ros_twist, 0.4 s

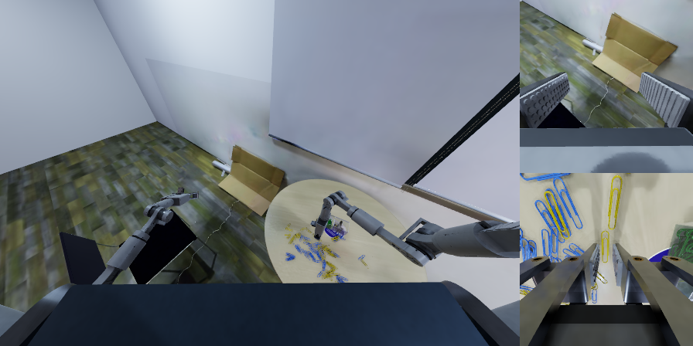R 409 -348 27, -7 -11 -99, 80 -61 1, 17. L 615 426 184, 76 -3 -65, -1 -100 3, 81. Base. Camera 59 -2 904, 71 0 -70, -1 -100 -1

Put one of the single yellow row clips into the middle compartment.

right_twist: {linear: {x: 0.007, y: 0.005, z: -0.010}, angular: {x: 0.00, y: -0.03, z: 0.02}}
right_gripper: {position: 0.017}
left_twist: {linear: {x: 0.000, y: 0.000, z: 0.000}, angular: {x: 0.00, y: 0.00, z: 0.00}}
left_gripper: {position: 0.081}
cmd_vel: {linear: {x: 0.000, y: 0.000}, angular: {z: 0.000}}
